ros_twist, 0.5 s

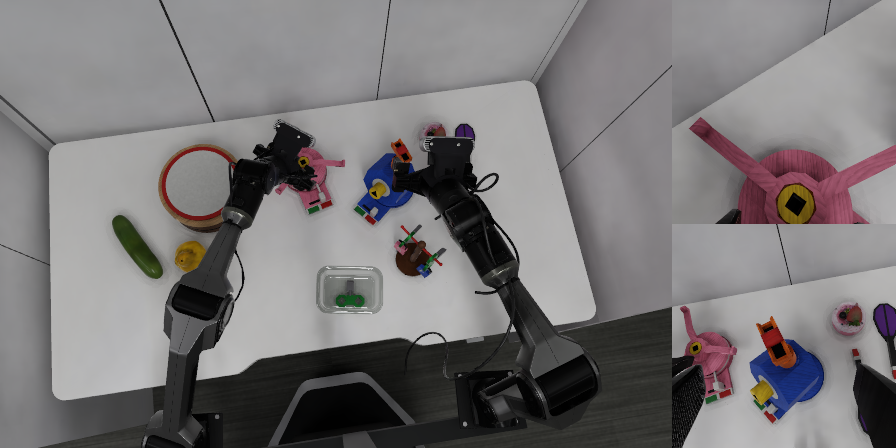R 425 -202 293, 71 9 -70, -6 -98 -19, 89. L 532 27 106, 42 -35 -84, -68 -74 -4, 61. Camera 65 2 1257, 27 -3 -96, -13 -99 0

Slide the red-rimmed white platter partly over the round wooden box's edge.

right_twist: {linear: {x: 0.000, y: 0.000, z: 0.000}, angular: {x: 0.00, y: 0.00, z: 0.00}}
right_gripper: {position: 0.090}
left_twist: {linear: {x: 0.001, y: 0.001, z: 0.000}, angular: {x: 0.01, y: 0.01, z: 0.00}}
left_gripper: {position: 0.062}
